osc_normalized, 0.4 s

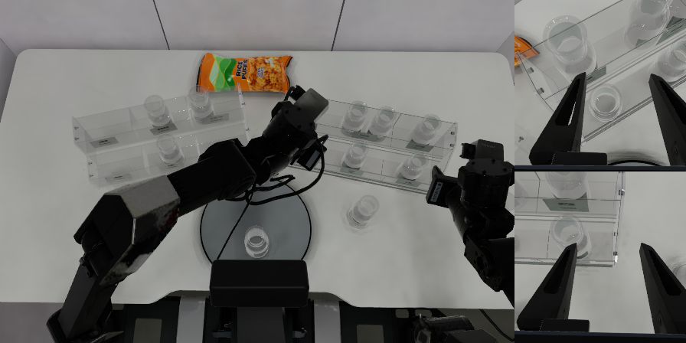R 277 -339 146, 75 -13 -65, -17 -99 0, 53. L 357 -91 152, 61 -53 -58, -66 -75 -1, 53. Camera 0 -1 865, 36 2 -93, 3 -100 -1

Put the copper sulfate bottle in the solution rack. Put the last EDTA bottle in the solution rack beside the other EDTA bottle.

[-0.074, -0.300, -0.060, -0.040, -0.124, -0.905, -0.11, -0.353, -0.302, -0.085, -0.068, -0.040, -0.229, -0.10]
